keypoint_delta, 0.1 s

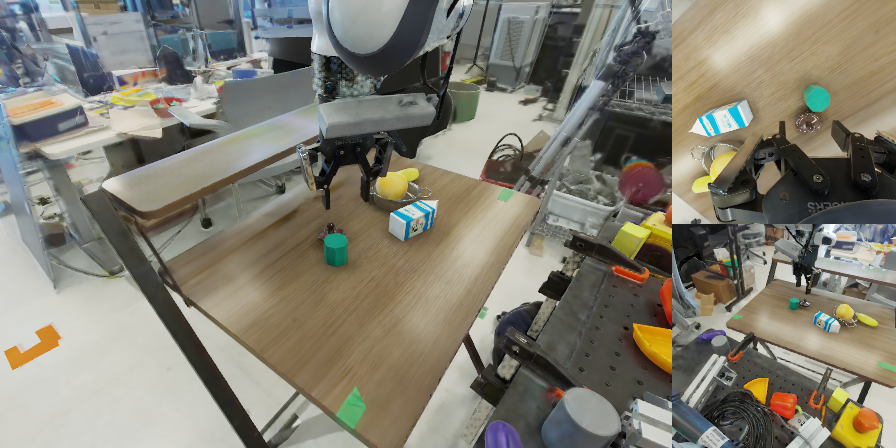R 17 299 484, 0 100 1, -95 0 -33, 61. Camera 401, 0 58 81, 100 -1 0

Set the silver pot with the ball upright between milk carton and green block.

R532500533460500491541500508
